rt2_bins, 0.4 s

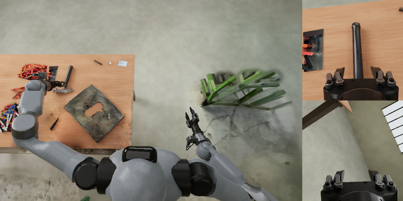R 396 -269 61, 93 21 -29, 35 -35 87, 58. L 619 644 51, 56 -4 -83, -9 -100 -1, 64. Camera 28 -38 1190, 37 2 -93, 1 -100 -2

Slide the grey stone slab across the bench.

0 122 188 123 107 100 178 92 111 122 147 162 148 49 12
